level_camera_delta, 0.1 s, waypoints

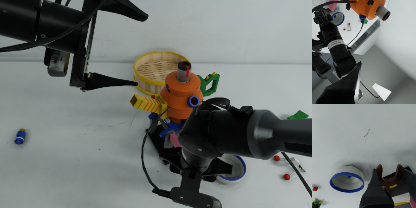R 90 458 275, 9 96 27, -96 1 28, 45. L -32 167 307, 89 40 22, 14 -69 71, 99. Camera 515, 1 67 74, 100 -1 0

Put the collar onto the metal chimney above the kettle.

R498493497500499500488 L500499500501500500501
